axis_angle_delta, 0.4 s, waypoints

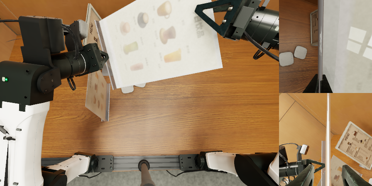R 332 -108 549, 57 80 -20, 49 -53 -69, 34. L 329 132 392, 58 -49 -65, -7 -83 56, 4. Camera 67 29 793, 34 0 -94, -1 -100 0

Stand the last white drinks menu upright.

right position: 0.2 0.1 -0.1; rotation: 0.16 0.99 -0.06 0.6; gripper: 3.0
left position: 0.1 0.1 -0.2; rotation: 0.08 0.80 0.60 0.6; gripper: 0.0
